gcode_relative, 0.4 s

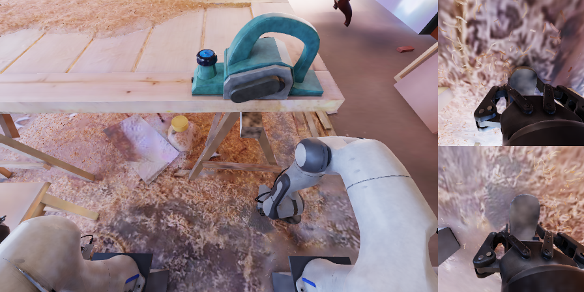R 322 -298 41, -16 4 -99, 96 -23 -17, 75. L 44 750 9, 1 12 -99, -100 5 0, 68. Camera 58 -1 1151, 55 1 -84, 1 -100 -1

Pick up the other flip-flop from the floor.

T1 G91 G1 X1.1 Y45.4 Z-2.7 A0.1 B-0.9 C7.0 S34.5
T2 G91 G1 X0.0 Y0.0 Z0.0 A0.0 B0.0 C0.0 S27.9
